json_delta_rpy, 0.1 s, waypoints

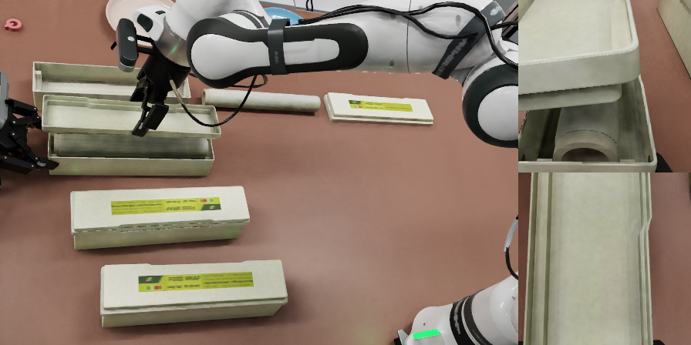R 466 72 118, -15 30 -94, 99 1 -15, 80. L 448 218 33, 1 -87 -50, -100 -2 0, 81. Camera -113 183 892, 48 -36 -80, -17 -93 32

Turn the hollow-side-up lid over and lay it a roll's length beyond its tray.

{"right": {"position": {"x": -7.1, "y": -10.8, "z": 13.8}, "rotation": {"roll": -0.5, "pitch": 1.2, "yaw": -0.1}, "grip": 0.45}, "left": {"position": {"x": 0.1, "y": -0.3, "z": -0.5}, "rotation": {"roll": 0.3, "pitch": 0.1, "yaw": 0.0}, "grip": 0.45}}
